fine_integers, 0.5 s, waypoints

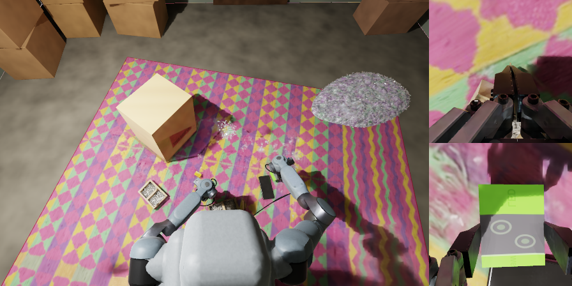R 466 -446 52, 7 -23 -97, -95 -32 1, 61. L 317 45 49, 0 0 -100, 71 -71 0, 2. Camera 48 20 1440, 44 -2 -90, -3 -100 1
46564,-44596,5198,24260,-17376,2880,6086,31662,4453,4932,-28987,-12045,-12,213

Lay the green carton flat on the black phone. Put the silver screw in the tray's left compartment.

42810,-40822,5255,25482,-15755,3087,5570,27839,1709,6462,-29888,-9647,-78,100
